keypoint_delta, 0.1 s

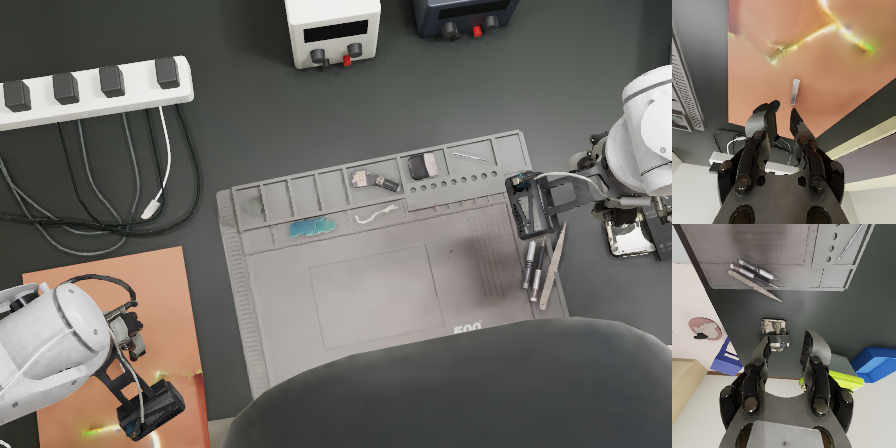R 298 943 202, 1 100 -1, -22 1 98, 44. L -268 1029 32, 2 100 3, -83 3 -56, 13. Camera 1078, 0 99 17, 100 0 0

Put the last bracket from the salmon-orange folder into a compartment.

R500500500500500496499500505 L494503493505500502498500495
